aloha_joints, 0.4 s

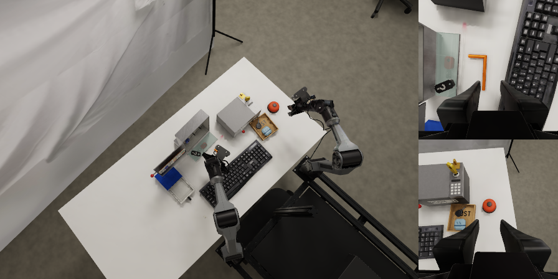R joints -44 78 -55 20 47 -38, 296 -436 200, 52 -5 -86, -11 -99 -1, 39. L joints -31 116 -86 -11 53 56, 362 49 87, 9 -23 -97, -98 -17 -5, 38. Camera 189 252 1434, 21 -19 -96, -68 -73 -1
[-0.546, 2.022, -1.493, -0.186, 0.931, 0.978, 0.38, -0.774, 1.359, -0.967, 0.345, 0.824, -0.671, 0.39]

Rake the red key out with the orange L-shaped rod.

[-0.483, 2.081, -1.538, -0.180, 1.000, 1.077, 0.37, -0.774, 1.359, -0.967, 0.345, 0.824, -0.671, 0.40]
